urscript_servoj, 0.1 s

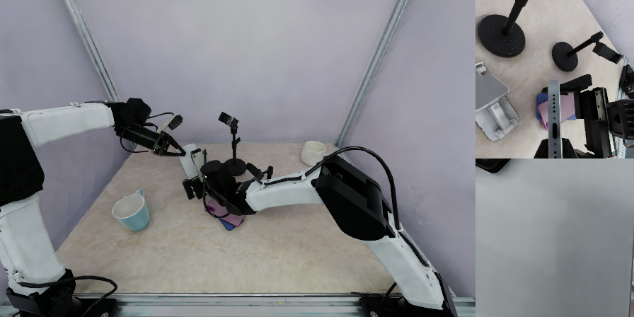R joints 62 137 97 21 22 6, 369 146 123, 74 59 -31, 63 -78 1, 91. L joints -10 110 95 -55 52 17, 396 196 204, 7 -82 -57, -63 -48 61, 8. Camera -84 1 575, 77 0 -64, 0 -100 0
servoj([1.0799, 2.3901, 1.6905, 0.3687, 0.3794, 0.1061]) # right
rq_move(3) # right
servoj([-0.1736, 1.9130, 1.6559, -0.9513, 0.9125, 0.2946]) # left
rq_move(233) # left

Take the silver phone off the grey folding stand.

servoj([1.1043, 2.3127, 1.6464, 0.3828, 0.4117, 0.1145]) # right
rq_move(0) # right
servoj([-0.1598, 1.9103, 1.6553, -0.9133, 0.8769, 0.2994]) # left
rq_move(255) # left
